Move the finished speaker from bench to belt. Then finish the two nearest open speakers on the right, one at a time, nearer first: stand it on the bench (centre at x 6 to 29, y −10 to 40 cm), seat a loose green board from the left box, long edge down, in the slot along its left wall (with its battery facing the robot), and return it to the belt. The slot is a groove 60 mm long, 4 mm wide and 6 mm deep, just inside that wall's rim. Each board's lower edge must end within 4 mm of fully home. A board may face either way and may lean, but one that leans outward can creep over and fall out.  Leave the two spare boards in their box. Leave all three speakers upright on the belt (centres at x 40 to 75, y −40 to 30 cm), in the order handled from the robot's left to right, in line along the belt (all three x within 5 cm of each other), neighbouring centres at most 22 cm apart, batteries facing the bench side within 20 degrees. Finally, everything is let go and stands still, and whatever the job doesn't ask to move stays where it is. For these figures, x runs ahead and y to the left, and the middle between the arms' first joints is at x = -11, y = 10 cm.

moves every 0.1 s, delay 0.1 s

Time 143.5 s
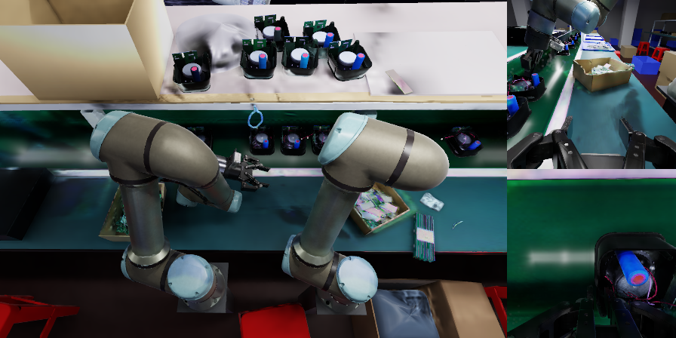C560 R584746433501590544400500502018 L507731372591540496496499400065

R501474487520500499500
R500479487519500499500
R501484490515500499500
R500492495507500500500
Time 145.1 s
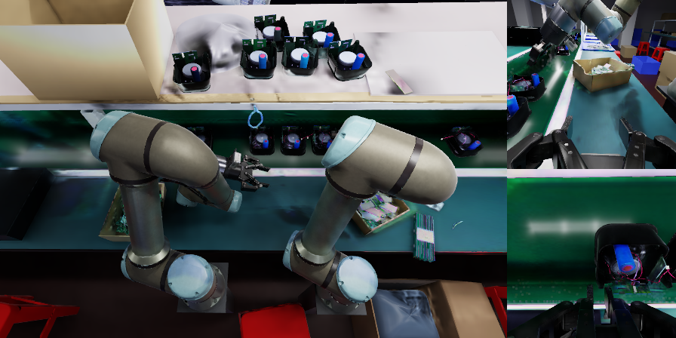C560 R584736428501575566400499502018 L507731372591540496496499400065

hold
hold
hold
hold
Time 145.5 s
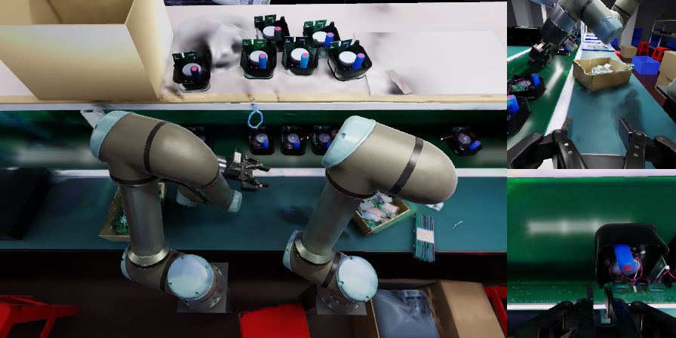C560 R584736428501575566400499502018 L507731372591540496496499400065

done
